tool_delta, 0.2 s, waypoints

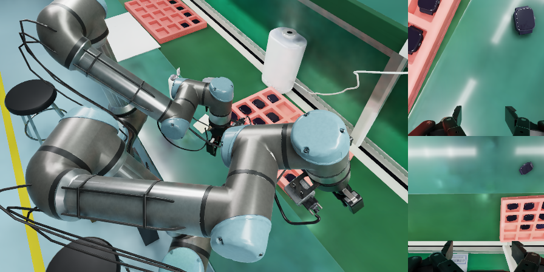R 294 594 331, 42 88 22, -49 2 87, 87. L 55 913 681, -1 100 0, -51 0 -86, 67. Camera 1011, 0 78 63, 100 0 0

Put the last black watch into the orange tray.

R500500500500500500501 L595556513500500486499
